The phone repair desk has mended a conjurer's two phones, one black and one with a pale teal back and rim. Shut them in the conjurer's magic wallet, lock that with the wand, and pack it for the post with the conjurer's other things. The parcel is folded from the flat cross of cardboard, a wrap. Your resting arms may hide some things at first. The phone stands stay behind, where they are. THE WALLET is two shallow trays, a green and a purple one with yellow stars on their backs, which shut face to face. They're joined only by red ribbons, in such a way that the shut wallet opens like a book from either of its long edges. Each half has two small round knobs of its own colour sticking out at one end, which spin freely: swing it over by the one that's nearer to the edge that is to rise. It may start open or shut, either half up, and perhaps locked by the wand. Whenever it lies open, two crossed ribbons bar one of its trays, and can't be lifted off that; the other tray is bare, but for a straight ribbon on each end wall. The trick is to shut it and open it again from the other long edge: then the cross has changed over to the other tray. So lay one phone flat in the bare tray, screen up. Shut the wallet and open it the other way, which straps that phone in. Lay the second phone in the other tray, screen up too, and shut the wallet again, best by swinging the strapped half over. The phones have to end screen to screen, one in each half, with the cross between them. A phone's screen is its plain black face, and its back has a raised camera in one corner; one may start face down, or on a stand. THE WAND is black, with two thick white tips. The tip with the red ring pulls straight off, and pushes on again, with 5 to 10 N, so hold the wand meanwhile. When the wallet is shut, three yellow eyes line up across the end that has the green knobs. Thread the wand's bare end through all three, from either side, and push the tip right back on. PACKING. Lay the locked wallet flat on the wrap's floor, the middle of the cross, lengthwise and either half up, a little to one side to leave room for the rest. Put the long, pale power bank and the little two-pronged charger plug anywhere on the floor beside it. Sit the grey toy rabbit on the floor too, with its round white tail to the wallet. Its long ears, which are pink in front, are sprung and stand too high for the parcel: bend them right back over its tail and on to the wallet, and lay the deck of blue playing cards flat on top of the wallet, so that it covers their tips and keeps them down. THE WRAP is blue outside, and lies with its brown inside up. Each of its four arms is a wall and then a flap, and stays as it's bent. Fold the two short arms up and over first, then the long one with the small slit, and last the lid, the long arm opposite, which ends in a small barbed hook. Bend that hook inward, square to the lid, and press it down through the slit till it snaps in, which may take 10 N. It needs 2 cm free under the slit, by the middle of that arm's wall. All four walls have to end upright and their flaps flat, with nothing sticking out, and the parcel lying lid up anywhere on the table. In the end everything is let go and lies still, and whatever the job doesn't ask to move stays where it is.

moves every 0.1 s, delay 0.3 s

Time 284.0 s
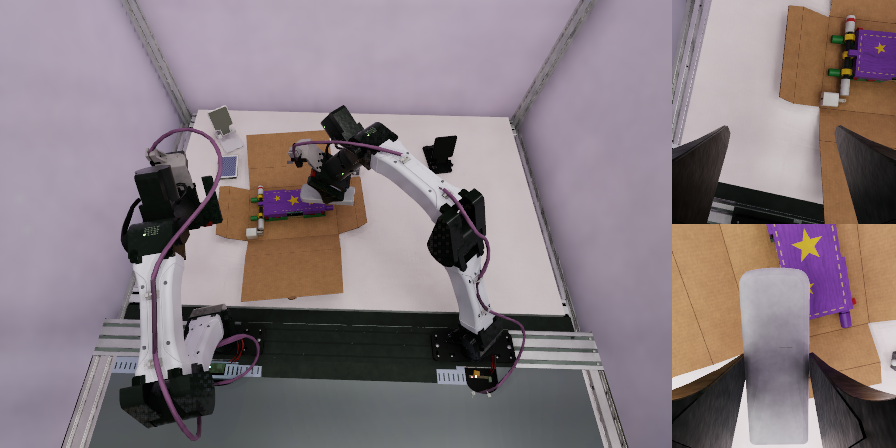C561 R495697382441580507510499599049 L423677357485563576598499519086

R480525491499488506490
R482520491499490506490
R484512491499491506490
R484508492500491507490
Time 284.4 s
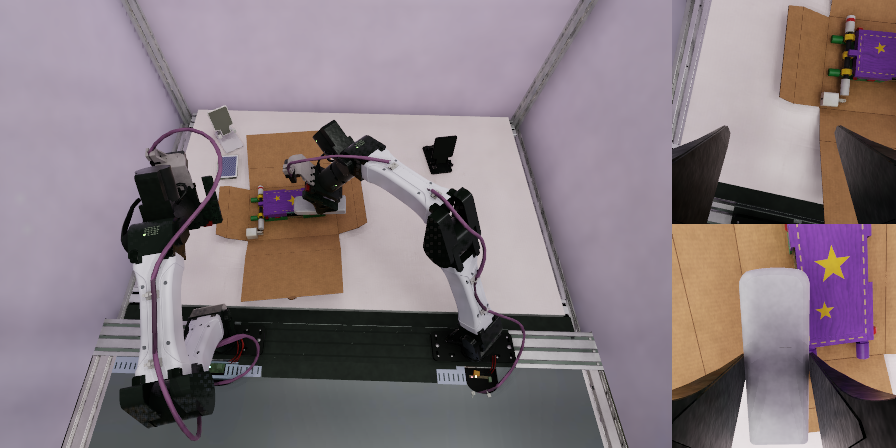C561 R490705379439580501500499600049 L423677357485563576598499519086

R485509491499492506490
R488510490498492505490
R488508490498493505490
R489503490498493505490
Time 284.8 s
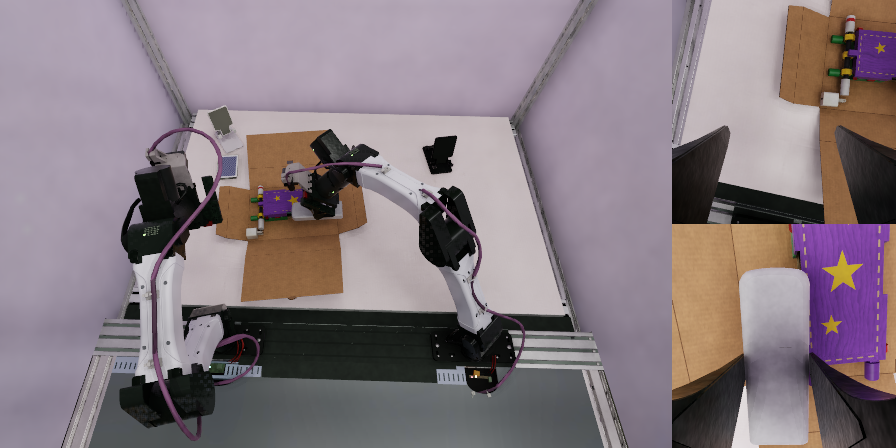C561 R488713380439579499496499600049 L423677357485563576598499519086

R490502489498493505490
R490502489498493505490
R490504488498493504490
R491504488497494504490
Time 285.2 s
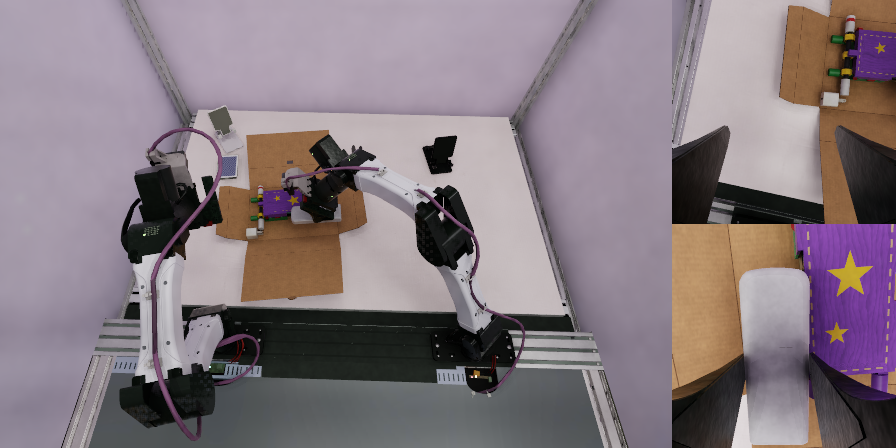C561 R487717380439579498495499600049 L423677357485563576598499519086

R491502488497494504490
R492499489497494504490
R493497489497494504490
R493497489497494504490
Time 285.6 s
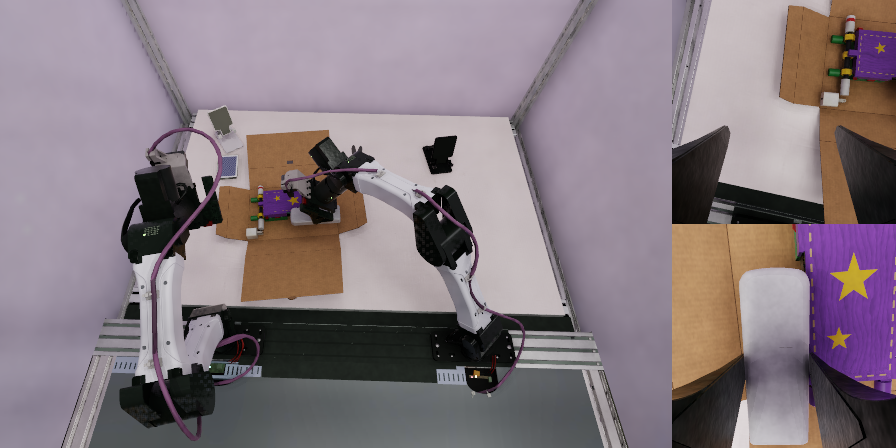C561 R487719380438579498494498600049 L423677357485563576598499519086

R493497489497494504490
R493497489497494504490
R493497489497494504490
R493497489497495504490
R494497490498495503490
R496497492498496502490
